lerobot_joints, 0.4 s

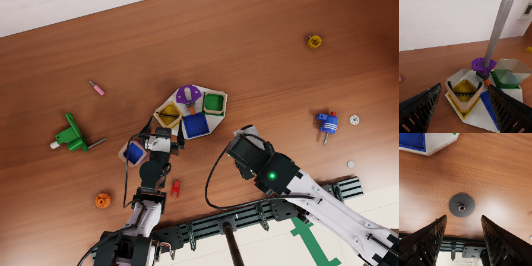R joints 37 78 51 -59 5 28, 189 -121 92, 11 -3 -99, 17 -98 5, 61. L joints -23 99 17 64 -1 0, 353 98 91, 88 -37 -28, -39 -92 1, 83. Camera 263 22 888, 4 -1 -100, -26 -97 0
{"right_j1.pos": 37.4, "right_j2.pos": 78.4, "right_j3.pos": 50.9, "right_j4.pos": -58.8, "right_j5.pos": 4.5, "right_j6.pos": 27.5, "right_grip.pos": 64, "left_j1.pos": -23.3, "left_j2.pos": 98.5, "left_j3.pos": 16.6, "left_j4.pos": 64.2, "left_j5.pos": -0.5, "left_j6.pos": -0.2, "left_grip.pos": 88}

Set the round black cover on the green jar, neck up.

{"right_j1.pos": 36.5, "right_j2.pos": 80.8, "right_j3.pos": 47.4, "right_j4.pos": -56.8, "right_j5.pos": -1.0, "right_j6.pos": 28.3, "right_grip.pos": 64, "left_j1.pos": -22.9, "left_j2.pos": 97.1, "left_j3.pos": 16.6, "left_j4.pos": 63.8, "left_j5.pos": -0.1, "left_j6.pos": -0.5, "left_grip.pos": 88}
